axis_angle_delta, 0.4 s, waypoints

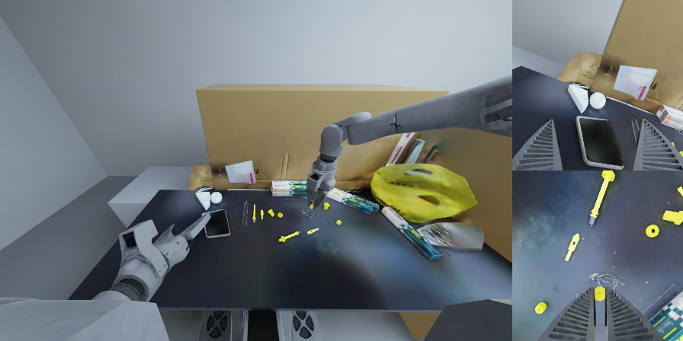R 361 -238 76, 0 1 -100, 70 72 1, 15. L 208 245 152, 92 -4 -39, 11 -93 34, 119. Base. Camera -116 23 578, 83 0 -55, 0 -100 1

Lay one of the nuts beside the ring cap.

right position: 0.5 8.5 -1.1; rotation: -0.47 0.00 0.88 0.4; gripper: 0.8
left position: 0.0 0.0 0.0; gripper: 11.9
base: 0.0 0.0 0.0
